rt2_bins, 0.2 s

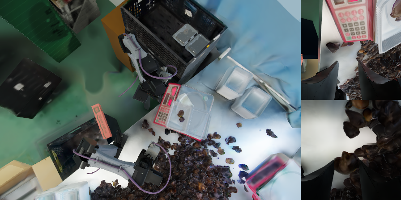R 196 -210 116, 3 30 -95, 99 -10 0, 40. L 119 140 195, 41 -8 -91, 89 -16 42, 32. Camera 168 -67 1058, -9 21 -97, 91 41 0

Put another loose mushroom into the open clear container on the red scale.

0 130 137 132 128 128 128 143 128 128 128 128 128 128 161
